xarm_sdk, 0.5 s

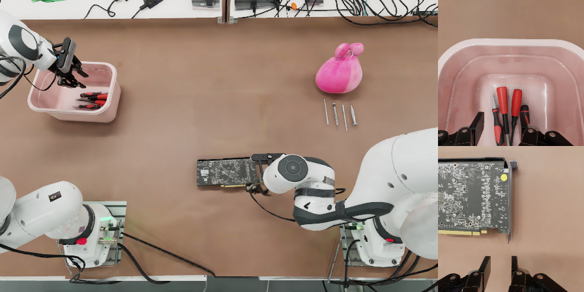R 107 -107 81, 0 10 -99, 6 -99 -10, 26. L 537 585 155, 0 -32 -95, -100 7 -3, 43. Camera -44 38 1051, 32 1 -95, 0 -100 -1
right.set_servo_cartesian([107.0, -106.7, 80.5, -174.1, -0.2, 3.6])
right.set_gripper_position(263)
left.set_servo_cartesian([536.7, 585.5, 154.8, -178.4, -18.3, -94.7])
left.set_gripper_position(434)

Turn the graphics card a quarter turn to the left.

right.set_servo_cartesian([107.4, -106.8, 80.9, -174.1, -0.3, 3.6])
right.set_gripper_position(266)
left.set_servo_cartesian([457.9, 473.0, 192.1, -177.4, -16.7, -101.9])
left.set_gripper_position(444)
